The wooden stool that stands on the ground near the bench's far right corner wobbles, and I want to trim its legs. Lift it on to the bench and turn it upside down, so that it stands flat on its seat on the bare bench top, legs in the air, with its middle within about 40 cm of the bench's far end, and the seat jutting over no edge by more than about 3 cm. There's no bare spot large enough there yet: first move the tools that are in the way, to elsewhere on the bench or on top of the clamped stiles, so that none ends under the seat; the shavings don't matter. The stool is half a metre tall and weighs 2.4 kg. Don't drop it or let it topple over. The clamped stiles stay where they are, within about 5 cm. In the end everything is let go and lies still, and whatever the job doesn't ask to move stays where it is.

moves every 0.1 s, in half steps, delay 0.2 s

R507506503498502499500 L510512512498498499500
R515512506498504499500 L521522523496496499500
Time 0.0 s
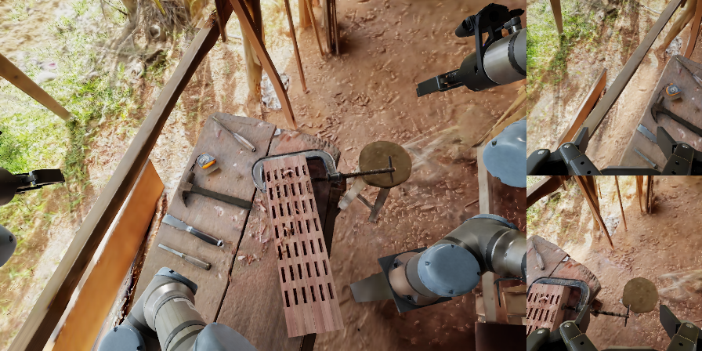C564 R593636366487587548597502524088 L369636314488588546597500525087

R528522510494508498500 L544546548493492495500
R539532515493510497500 L563568571491490495500
R552544520490514498500 L588592597488486493495
R564552524488516498500 L604610616486482493495
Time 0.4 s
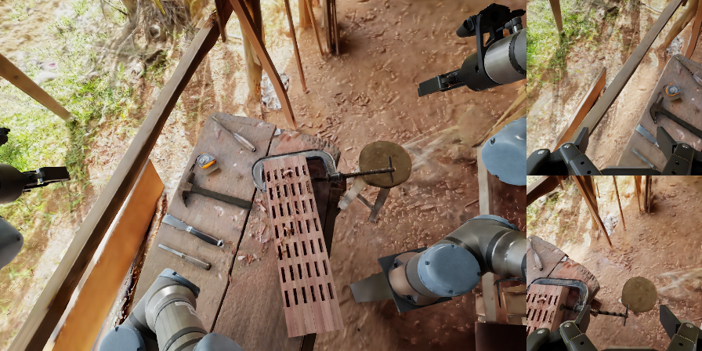C564 R596637367488588547598502522088 L373640317488589544596500528087

R576562526486520497500 L617622627484480492493
R585568530486522497500 L625630634485478490490
R591572532484522496500 L630634638483478489495
R594574533484524496500 L634636640483478489495
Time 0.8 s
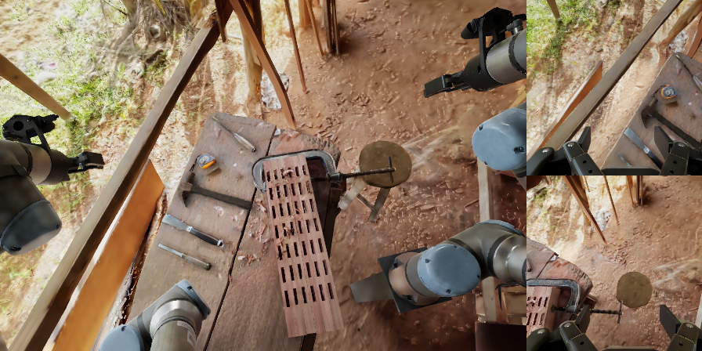C564 R605644371493590543599501514088 L386655333488592536593498536081

R594576533482524496500 L634636640482478491495
R596576534482524496500 L633634641482478491500
R596578534482524496500 L633634641482478491500
R596578534482524496500 L633636641482478491500
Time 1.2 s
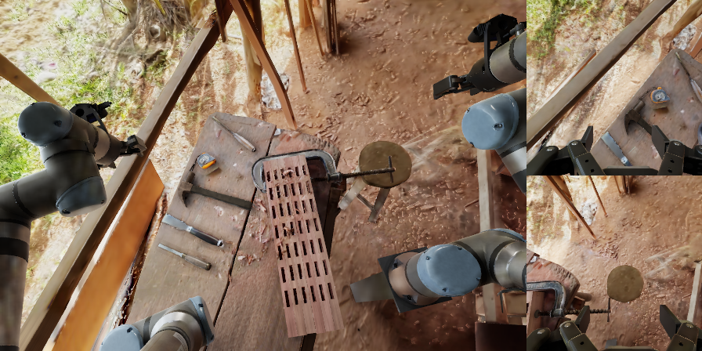C564 R615652374498593538600500505088 L400669348489595529590497544077

R596578534482524496500 L633636641482478491495
R596578534482526496500 L633636641483478489495
R596576534484526496500 L633636641483478489493
R598574535484526496500 L631636641483478489490
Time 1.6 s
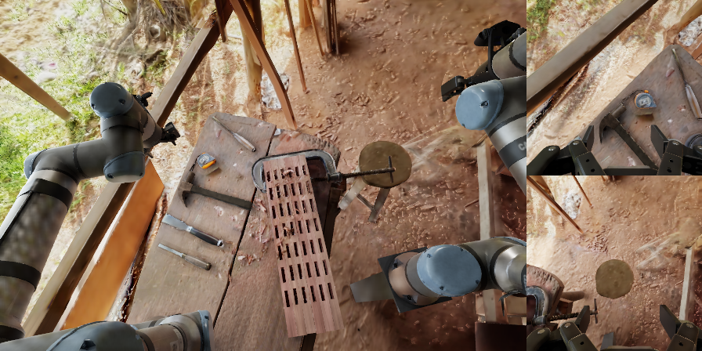C564 R626662378503595530600498495088 L416685365491597521585497552075

R596572534484524496500 L631636641483478489495
R594572533484524496500 L631638641482478491500
R589566531484522496500 L632638639482478491495
R581562528486520497500 L632638639482478491500
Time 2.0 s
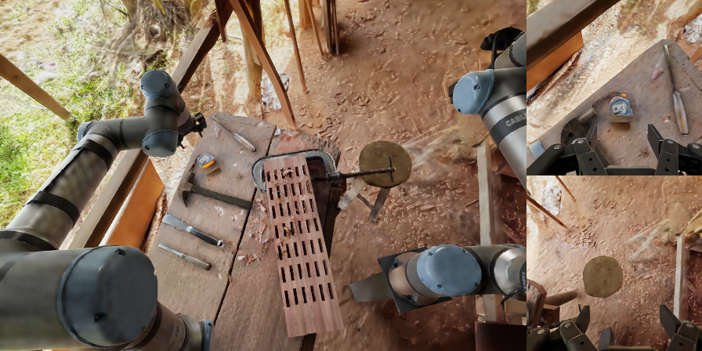C564 R638671382508597523599496484088 L431701382494599513580497560065

R570554524488518498500 L628632633483478489500
R560546522490516498500 L621626626485478490500
R547536517492512499500 L603608607486482491500
R537528514494510500500 L585590587488486493500
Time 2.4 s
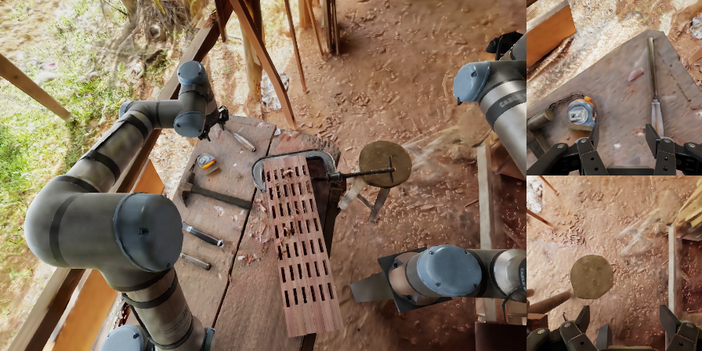C564 R647678386510598517597494476088 L446717399497600505574499567063

R526518510496506499500 L559562558491490495500
R517510506 L538538536494494498500
R509506505 L521522518
R505502504 L512512509
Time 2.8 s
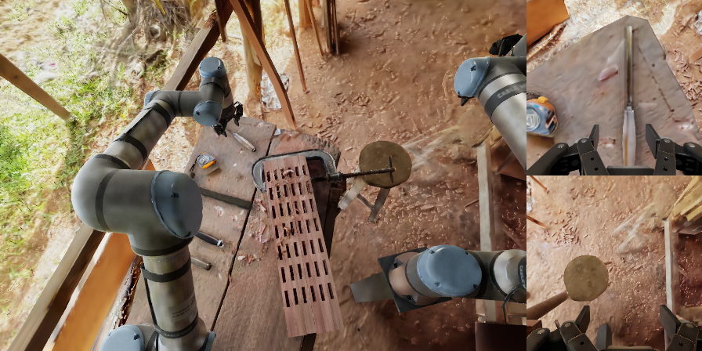C564 R652681387511598514596493473088 L456727409500600500570500572063

L507506505
L504504501
hold
hold
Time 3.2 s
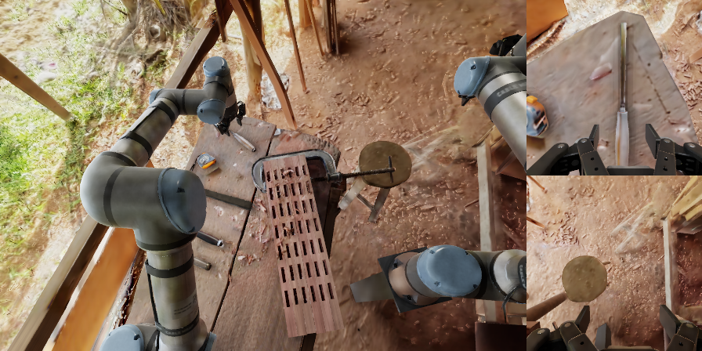C564 R652681387512598514596492473088 L457728410500600500569500572063

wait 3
L513510488
L529520474500502500500
L534546472
L533568474
L523572483
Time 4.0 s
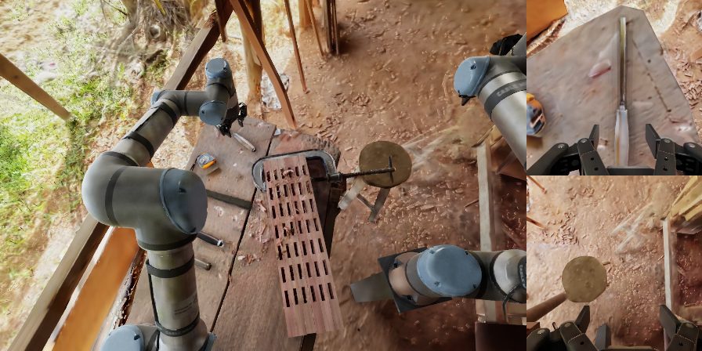C564 R652681388512598514596492473088 L459731408500600499570501572063

L513576488
L507560492500500500460
L504538495500500500460
L501522498500500500460
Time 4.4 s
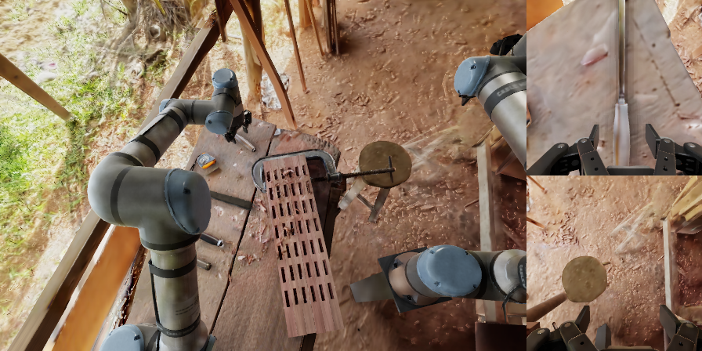C564 R652681388512598514596492473088 L462739406500600500570500571063

L501512498
L500506500500500500460
L500504500500500500465
L500502500500500500476
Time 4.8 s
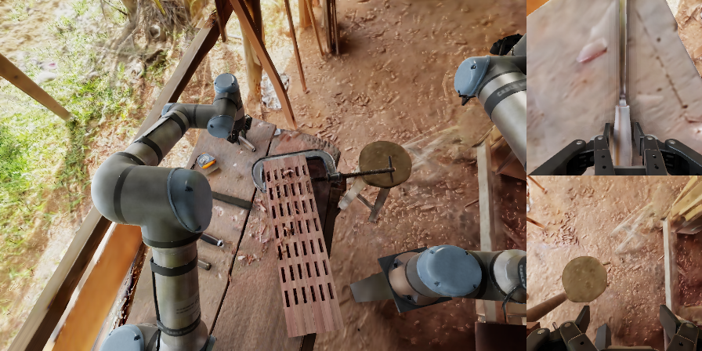C564 R652681387512598514596492473088 L462741406500600500570500571023

L501502498500500500476
L499502497500500500477
hold
hold
hold
